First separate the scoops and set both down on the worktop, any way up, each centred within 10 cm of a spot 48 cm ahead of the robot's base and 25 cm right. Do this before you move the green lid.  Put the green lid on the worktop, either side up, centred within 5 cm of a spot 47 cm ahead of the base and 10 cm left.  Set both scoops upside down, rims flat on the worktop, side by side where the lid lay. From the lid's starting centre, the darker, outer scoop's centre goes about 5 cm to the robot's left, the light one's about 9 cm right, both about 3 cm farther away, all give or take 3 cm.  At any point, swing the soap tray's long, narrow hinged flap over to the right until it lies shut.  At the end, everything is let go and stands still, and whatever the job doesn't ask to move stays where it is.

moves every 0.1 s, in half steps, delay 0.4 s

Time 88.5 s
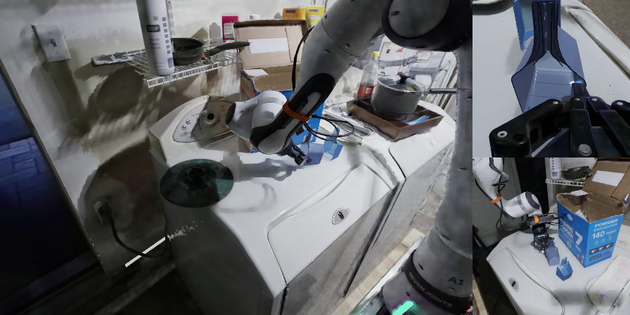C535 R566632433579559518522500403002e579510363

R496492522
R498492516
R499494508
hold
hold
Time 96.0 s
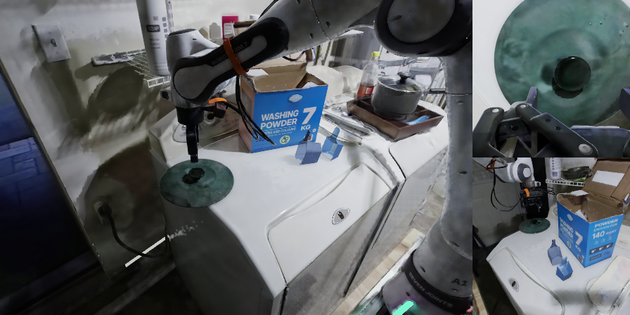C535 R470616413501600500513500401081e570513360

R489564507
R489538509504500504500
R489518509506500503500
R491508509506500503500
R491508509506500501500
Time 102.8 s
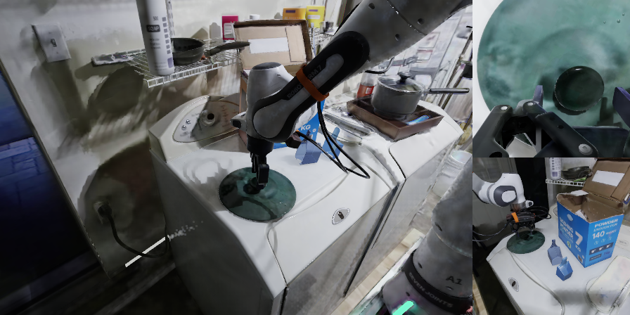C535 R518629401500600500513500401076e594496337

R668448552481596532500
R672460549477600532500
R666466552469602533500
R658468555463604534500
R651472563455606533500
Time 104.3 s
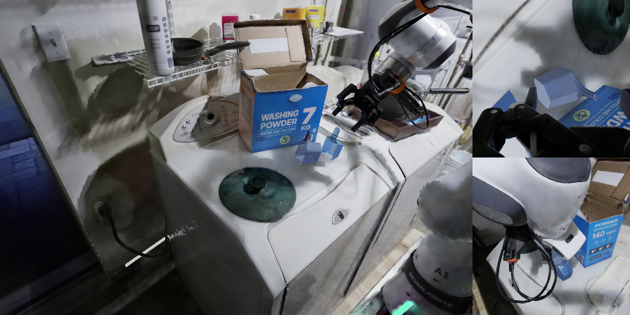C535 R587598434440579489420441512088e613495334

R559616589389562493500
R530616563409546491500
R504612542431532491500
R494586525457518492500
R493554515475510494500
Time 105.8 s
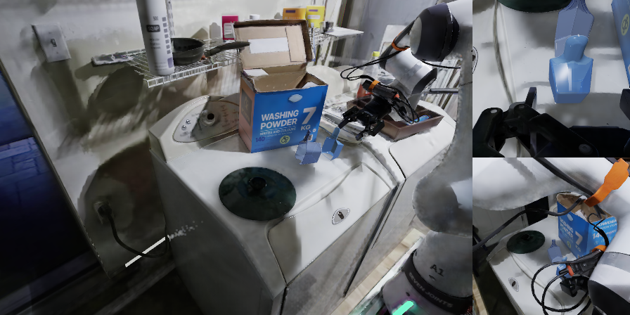C535 R601620455424556467461500592088e615519383

R498494498
R498496496
R500496496
R500498496
R500498496
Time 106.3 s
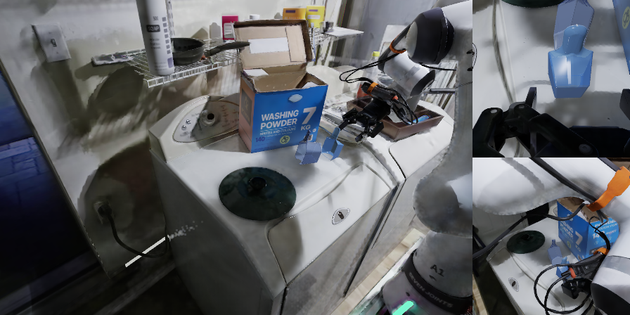C535 R602621456425557467461501592088e615521384

R500498496
R500498496
hold
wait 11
R485516493
R469530487502496500500
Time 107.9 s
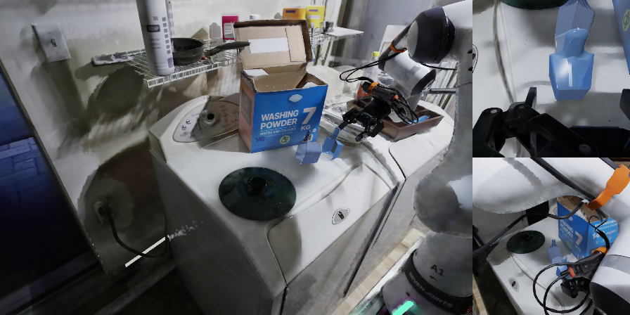C535 R601621455424556467461501592088e615520384

R450546479
R433558475504494500500
R431556475504496500500
R435550476
R458532486
R478516496
R492504503506502501500
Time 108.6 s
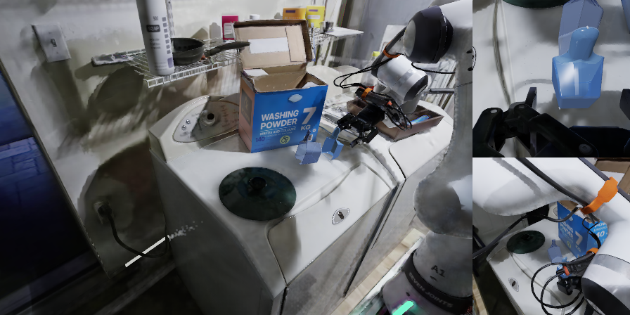C535 R594627451425556464458502591088e612520384

R499500508506502501500
R499500508506500501460
R499502508506500501460
R499502506504500502460
R498502504502500502460
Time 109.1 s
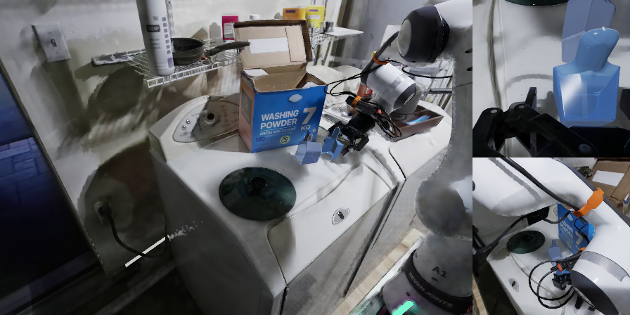C535 R589631448426556464458503591088e610520384

R498502502502500500460
R498502502500500500460
R498502500500500500460
R500502500500500500460
R500502500500500500460
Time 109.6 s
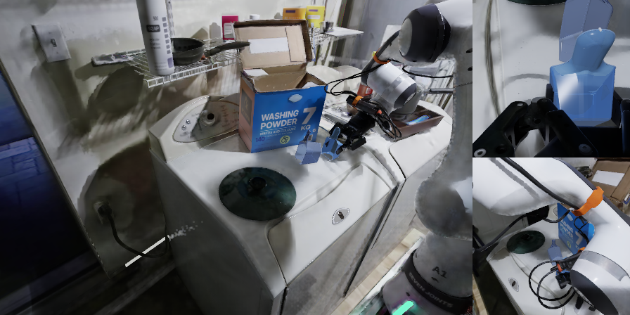C535 R589631449425557465458500591054e610519384

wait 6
R500478500
R500454500
R506420483510498483490
R511390465519496466490
R516380440529494445490
R514374420536494434490
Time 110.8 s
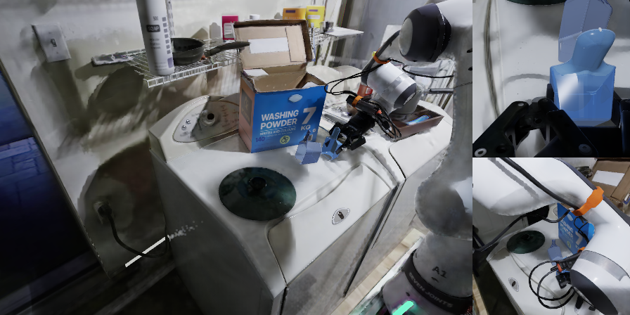C535 R589631450425557465458500591054e610517380

R501384405539494430490
R490398397539494430490
R461420393541494432490
R439436396543496431490
R403456399546496433490
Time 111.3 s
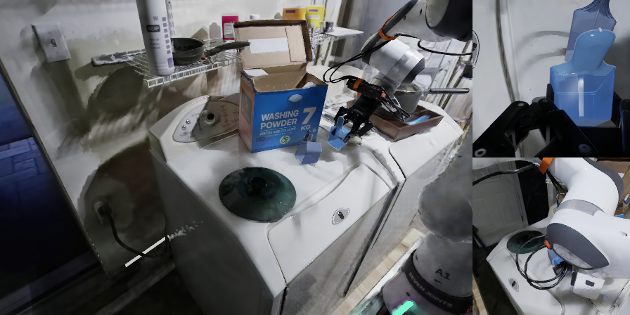C535 R592616447445579473453497588054e609504363

R380468403546498435490
R363484415544500439490
R358496428541502446490
R354506450539502450490
R350512471537500452490
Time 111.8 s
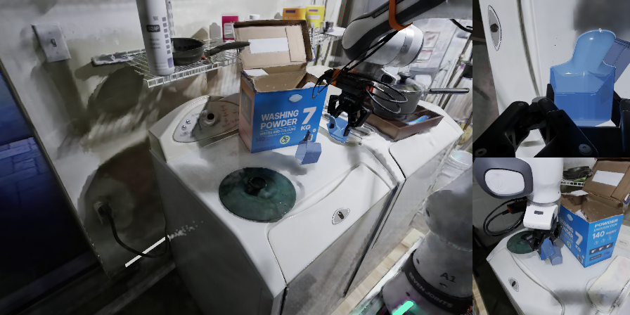C535 R578603429491600498446497584054e612494325

R345520495534500454490
R335528517530500457490
R327536543524500459490
R323544564520500462490
R324554586517502466490
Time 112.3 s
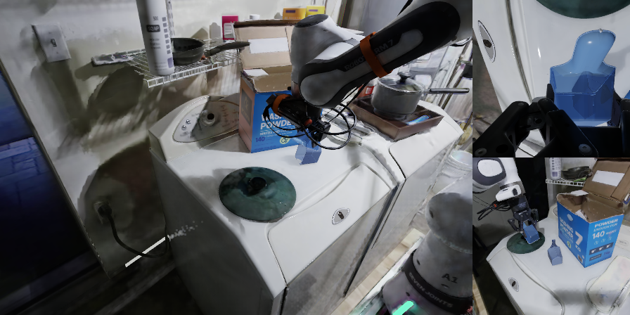C535 R553604416521595523442494581054e607494316

R325564600515502468490
R328570608513504469490
R332574609515504468490
R350572603515504470490
R367570596515506472490
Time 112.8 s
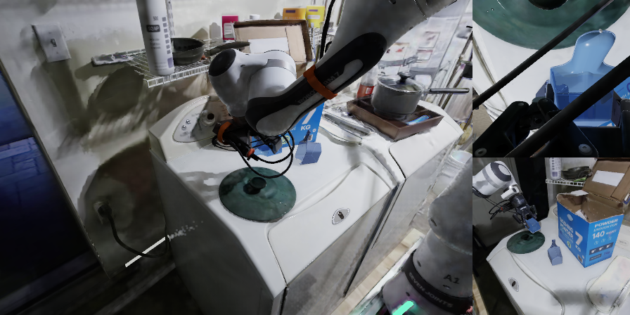C535 R524610418540582541435494576054e589498338

R400566580514508479490
R424562568512508481490
R455554553511508485490
R476546543509508489490
R491534533507506491490
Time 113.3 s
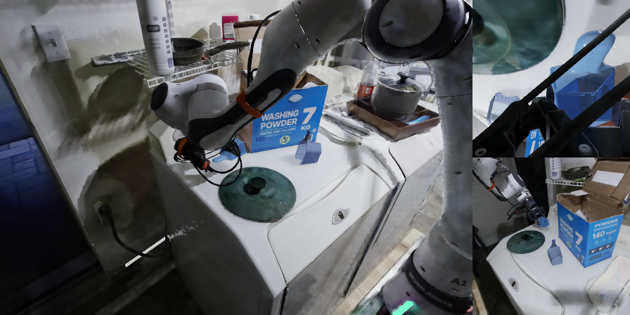C535 R497622431549572548431499572054e566517362

R499524530507506491490
R503510528509506493490
R503500526509504493490
R502494524509504493490
R502492524509504493490
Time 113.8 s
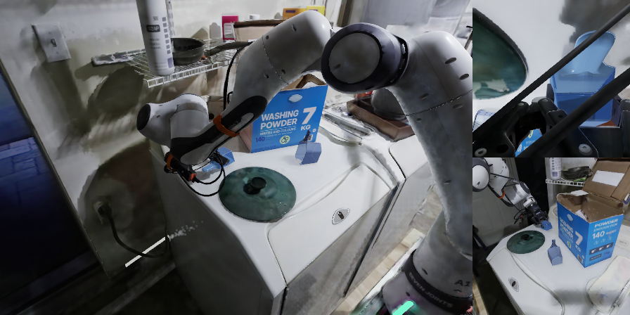C535 R489634435553570548432501573054e555531367

R502492524509504493490
R502492524509504493490
R502494520507504493490
R501498512506504495490
R501498506
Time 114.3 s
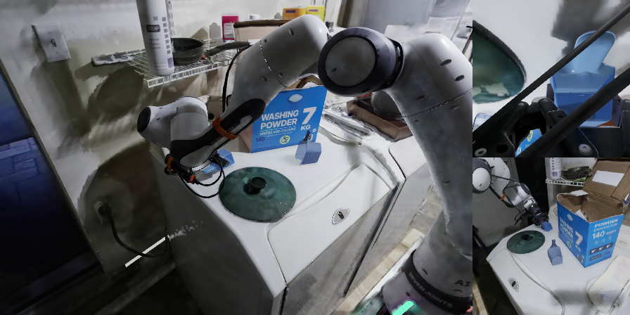C535 R489635436553570548432501573054e554533368

hold
hold
hold
hold
hold
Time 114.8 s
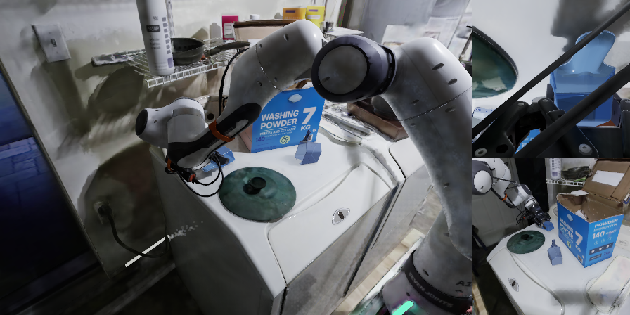C535 R490635438556566550433501574054e552535367

hold
R502504498
R502510498
R502510498500500500522
R502508498500500500522
R500506498500500500522
R500504498500500500516
R491476491500498500506
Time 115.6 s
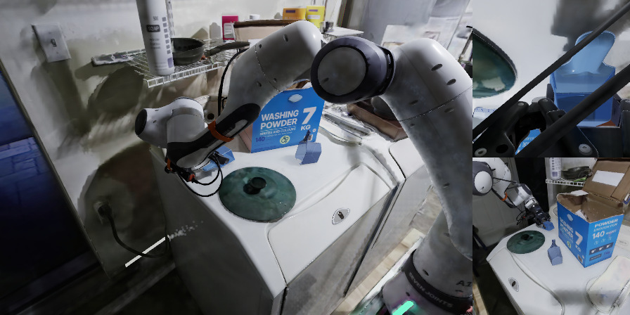C535 R489635439556566550434500575054e552536367

R482450482
R481406472497498510500
R484368461494498519500
R510342461487498535512
R540332462485496548512
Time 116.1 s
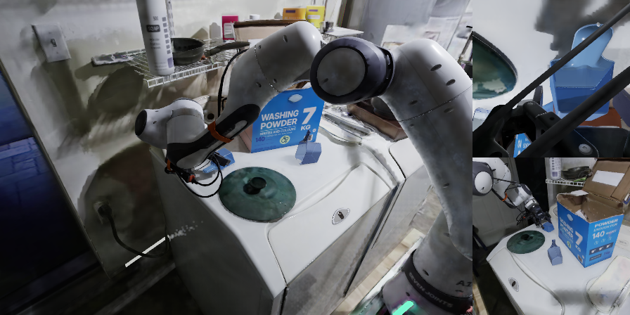C535 R489634438556566550434500575076e553533366

R571334467482494560511
R595340468480492564500
R619352464481494568500
R631364459481496570500
R646390453479500572500
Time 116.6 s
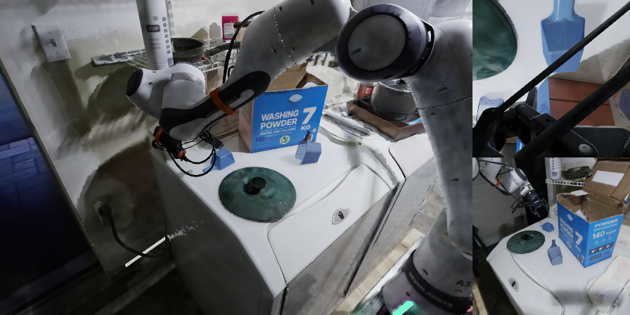C535 R484608435540578547436487575088e564519359

R656410452479504574500
R670442455477510575500
R681468458477514575500
R685500463475516571500
R682524468473518567500
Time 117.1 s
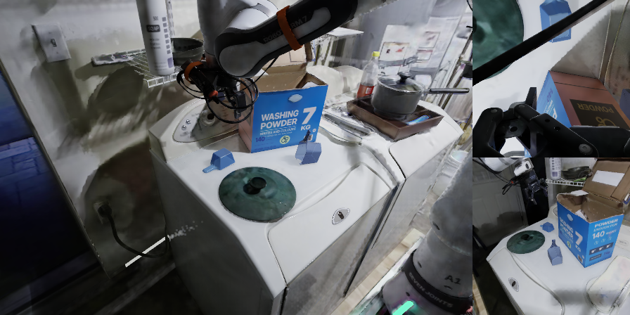C535 R501582432499595532445473579088e593497339

R669546479470516563500
R656560490470514559500
R641574506469512553500
R630582517469510547500
R618588532472508541500
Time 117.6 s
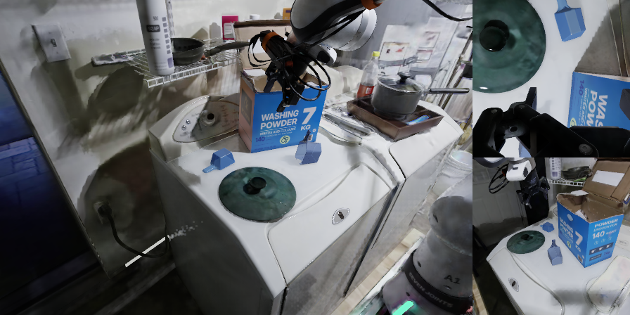C535 R530579429463592516466471589088e611494318

R609594545472506537500
R604602560473504533500
R604604574473504531500
R603606584475504527500
R603610588474504525500
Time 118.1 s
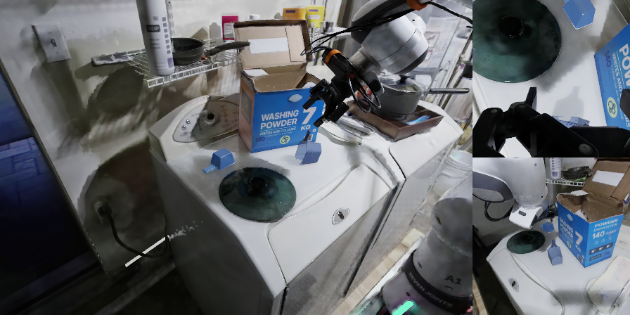C535 R560595431435576501482483597088e617495325

R561606572480502518500
R520600556485500514500
R496572537493498507500
R488540523
R494512517
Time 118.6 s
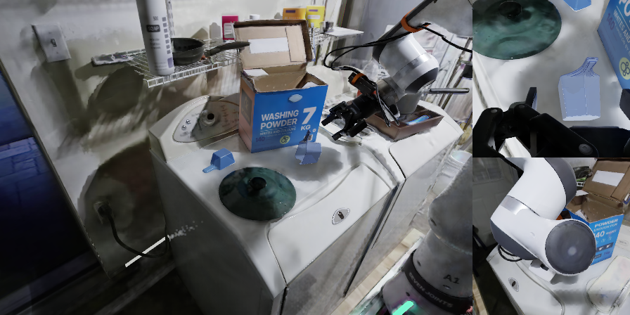C535 R577609439423563492487496599088e611497347

R499494514
R501490512503504506500
R501492508503504506500
R503496506
R504498502
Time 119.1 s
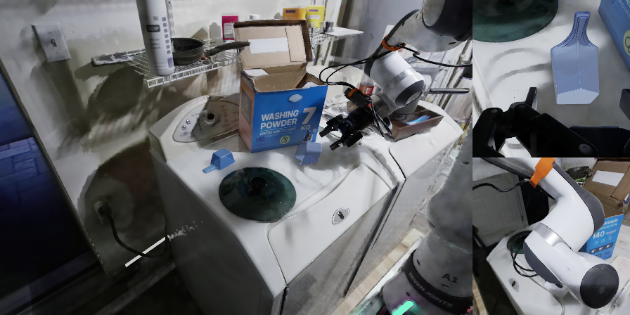C535 R578621444422561487485502599088e604504364

hold
hold
hold
R498502498
hold
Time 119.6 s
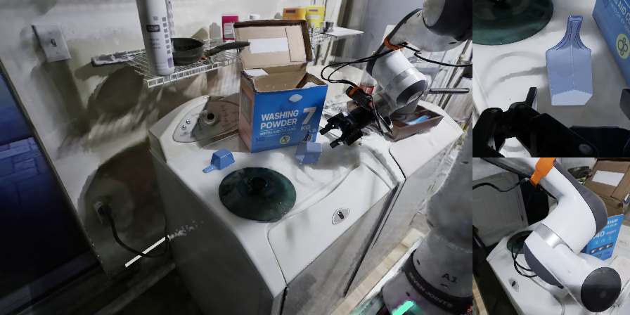C535 R578620445420559489487500599088e605504364

hold
hold
hold
R481516496500496498500
R461530492500492498500
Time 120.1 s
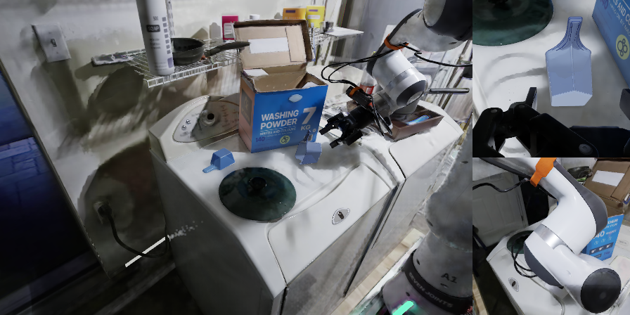C535 R578620445420559489487500599088e604504365

R440546488500490498500
R426560485500490498500
R428562487500494496500
R435560488
R459542494
R480526498
R496512500
R502504502
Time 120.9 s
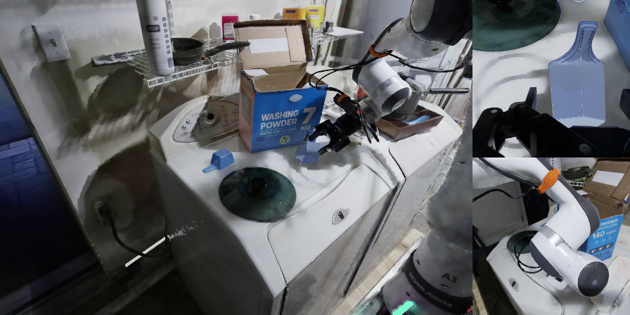C535 R567627443420557484482501598088e601506367

R502504502504502496460
R502502502504502496460
R500502500502502498460
R498500498502500498460
R498498496502500500460
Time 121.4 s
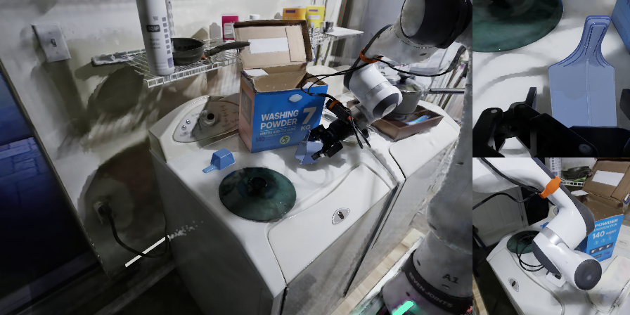C535 R563631442420558484481501598086e599508369

R500498496502500500460
R500498496500500500460
R502498498500500500460
hold
hold
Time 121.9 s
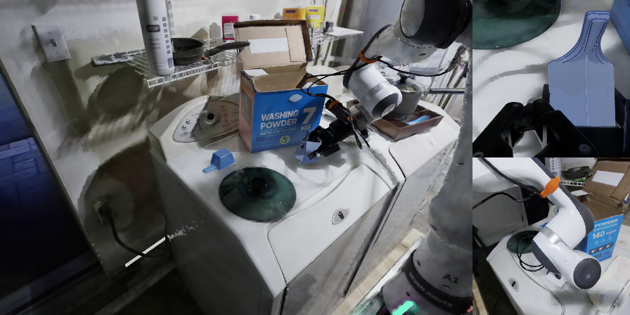C535 R563631443421559485481500598061e598508369

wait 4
R500476500
R500452500
R488416483503500494490
R478386464507498485490
R444378439517498470490
R414376422526496457490
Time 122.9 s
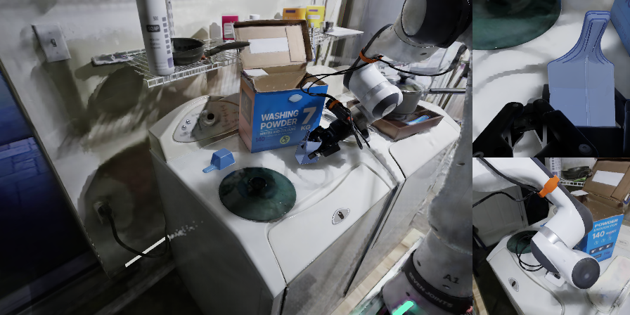C535 R563630443420559486482499598061e600506365

R381402413535494446490
R359428414542492438490
R352458424546492433490
R351482439545490431490
R353498452543490429490
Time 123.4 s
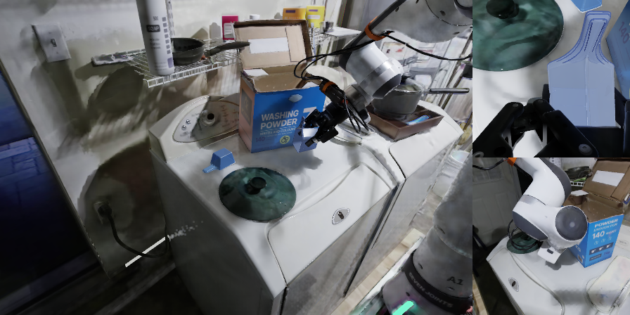C535 R555614438431572490478492597061e604498349

R356506464539490430490
R398510486527496449490
R391508499525496449490
R382510506526494441490
R360510504529494429490
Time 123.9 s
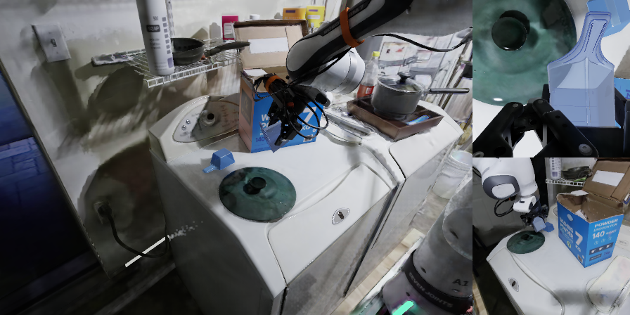C535 R524606422473596512460477589061e606494330

R335512496530494423490
R317522498528494423490
R310534505526496421490
R311560519523498427490
R320580532520500436490
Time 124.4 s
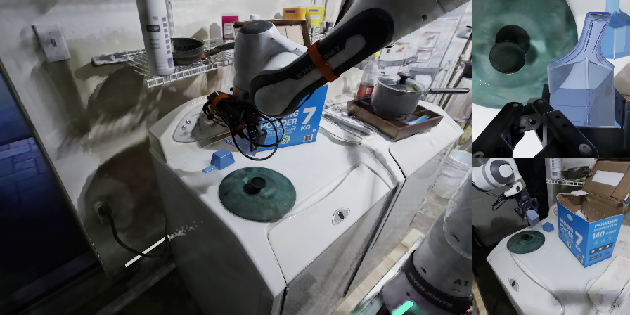C535 R504605414509595531444479580061e590498336

R355570541516504456490
R367564554513508473490
R383554560512510481490
R416560549506508481490
R437576536504506483490
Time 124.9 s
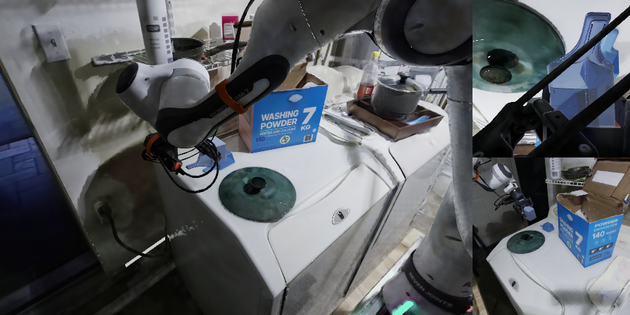C535 R481613409543579545431496572061e561514348

R460578526503504488490
R478570522503504490490
R492554521501504492490
R500540520501504494490
R502524518501504494490
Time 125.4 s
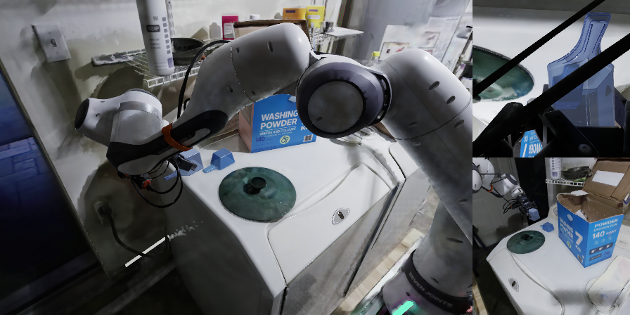C535 R464624414551571549432498573061e540540350

R504514516501504494490
R506510516501502494490
R507508513499502494490
R507508513499502494490
R507508513501502494490
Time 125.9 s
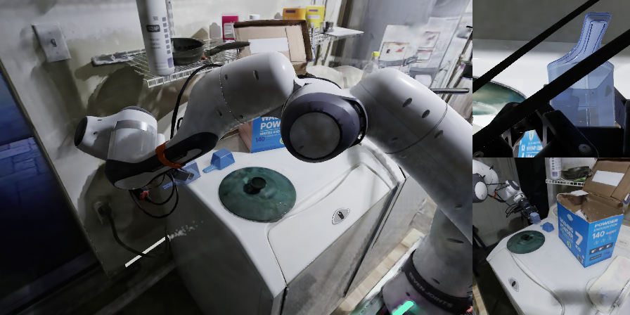C535 R461632415552570549432499574061e536549350

R505508514
R503508510
R499504506
hold
R498494500
